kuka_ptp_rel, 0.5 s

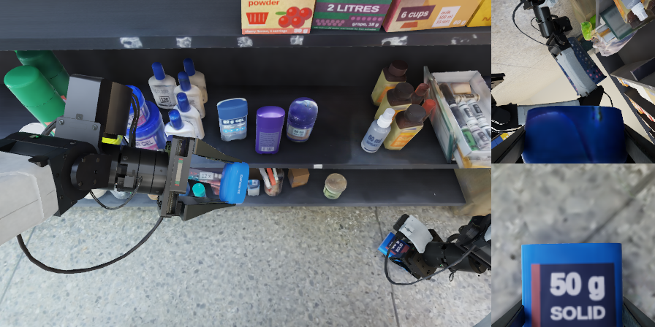R joints -45 153 63 0 -28 -91, 277 -395 -220, 33 33 -88, 72 -69 1, 56. L joints -10 79 46 -24 64 -90, 257 28 182, 7 -93 -37, 83 -15 54, 57. Camera 54 4 554, 53 0 -85, 0 -100 0

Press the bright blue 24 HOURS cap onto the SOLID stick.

R: PTP_REL {A1 2.56, A2 -9.97, A3 -13.71, A4 10.21, A5 -5.11, A6 1.96}
R: GRIP(14.1)
L: PTP_REL {A1 0.00, A2 0.06, A3 0.00, A4 0.00, A5 0.00, A6 0.38}
L: GRIP(15.5)
